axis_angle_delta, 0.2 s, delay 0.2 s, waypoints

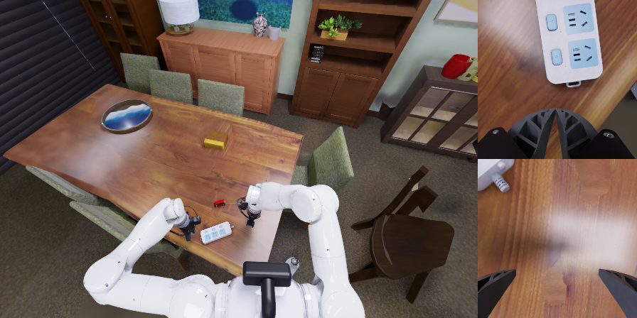R 413 19 69, 8 7 -99, 96 -28 6, 83. L 331 331 67, 1 -17 -99, -97 -22 3, 0. Camera -49 55 1182, 62 3 -79, 2 -100 -3

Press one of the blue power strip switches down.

left position: 0.3 -1.4 0.6; rotation: -0.52 -0.37 -0.77 3.4
